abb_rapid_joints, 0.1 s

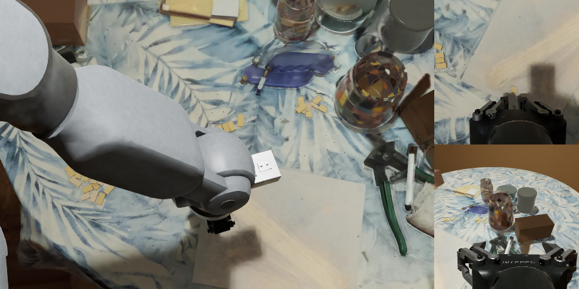R joints -121 72 70 136 20 -31 -37, 306 -330 186, 80 23 -56, 28 -96 1, 102. L joints 143 82 -66 -108 -119 34 -15, 314 39 32, 0 0 -100, -95 -32 0, 18. Camera 136 31 1041, 29 0 -96, 1 -100 0
T_ROB_R: MoveAbsJ [-120.6,72.1,70.5,135.9,20.4,-31.3,-36.7], vmax, fine, tool0;
T_ROB_R: g_MoveTo 101.8;
T_ROB_L: MoveAbsJ [142.8,82.2,-65.5,-107.6,-119.3,34.0,-15.4], vmax, fine, tool0;
T_ROB_L: g_MoveTo 18.1;

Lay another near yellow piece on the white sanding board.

T_ROB_L: MoveAbsJ [139.1,75.7,-63.5,-110.7,-123.0,33.3,-17.0], vmax, fine, tool0;
T_ROB_L: g_MoveTo 17.6;
